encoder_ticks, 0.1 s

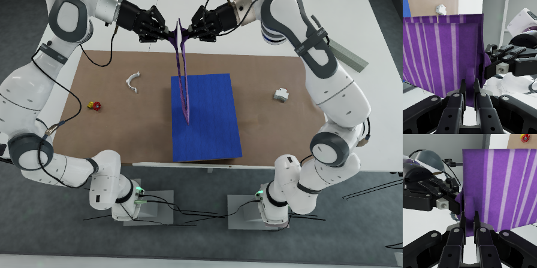R joints 103 -16 -61 -83 47 110 26, 393 54 652, -19 92 -35, 4 -35 -94, 12. L joints -90 -37 42 -91 -19 106 -45, 382 109 653, -3 -86 -50, 5 -50 86, 12. Camera -197 -1 1182, 40 0 -92, 2 -100 1
3219,1864,1352,1103,2583,3296,2345,12,1018,1631,2529,1008,1828,3249,1540,12

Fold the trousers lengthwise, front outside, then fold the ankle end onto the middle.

3219,1864,1352,1103,2583,3296,2345,0,1022,1633,2528,1007,1828,3251,1540,0
